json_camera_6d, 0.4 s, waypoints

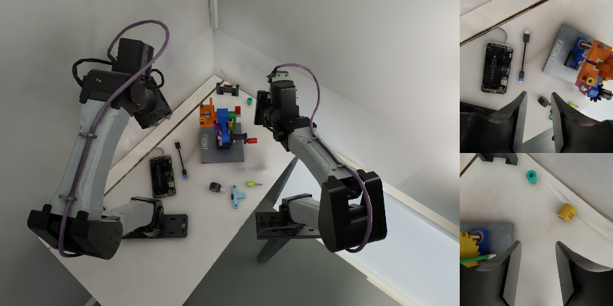R 110 -126 873, -15 -44 89, 99 0 16, 41. L -178 -92 711, -2 -6 100, 88 -47 -1, 28. Camera 837, 1 -47 -88
{"right": {"position": [0.110, -0.126, 0.873], "rotation": [0.069, -0.897, -0.436, 0.987, -0.003, 0.161], "gripper": 0.041}, "left": {"position": [-0.178, -0.092, 0.711], "rotation": [-0.473, -0.879, -0.067, 0.881, -0.473, -0.011], "gripper": 0.028}}

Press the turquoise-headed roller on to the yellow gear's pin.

{"right": {"position": [0.094, -0.168, 0.911], "rotation": [0.002, -0.818, -0.575, 0.983, -0.104, 0.153], "gripper": 0.042}, "left": {"position": [-0.187, -0.078, 0.710], "rotation": [-0.501, -0.865, -0.022, 0.865, -0.500, -0.047], "gripper": 0.029}}
